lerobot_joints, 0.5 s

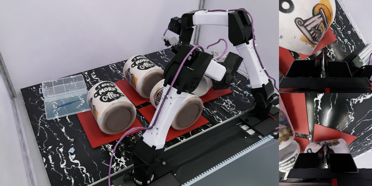R joints 13 126 113 -69 -5 1, 403 -198 98, 8 11 -99, 25 -97 -8, 0. L joints -77 121 86 -4 -29 -35, 185 -220 95, 61 -57 -55, -57 -80 19, 0. Camera -424 576 752, 69 -41 -60, -52 -85 0
{"right_j1.pos": 12.6, "right_j2.pos": 126.4, "right_j3.pos": 112.6, "right_j4.pos": -69.3, "right_j5.pos": -5.3, "right_j6.pos": 0.6, "right_grip.pos": 0, "left_j1.pos": -77.5, "left_j2.pos": 121.4, "left_j3.pos": 86.4, "left_j4.pos": -4.2, "left_j5.pos": -28.5, "left_j6.pos": -34.7, "left_grip.pos": 0}

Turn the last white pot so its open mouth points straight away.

{"right_j1.pos": 9.7, "right_j2.pos": 122.4, "right_j3.pos": 105.4, "right_j4.pos": -67.7, "right_j5.pos": -6.2, "right_j6.pos": -2.7, "right_grip.pos": 0, "left_j1.pos": -71.9, "left_j2.pos": 119.2, "left_j3.pos": 84.9, "left_j4.pos": -5.2, "left_j5.pos": -25.2, "left_j6.pos": -31.8, "left_grip.pos": 0}
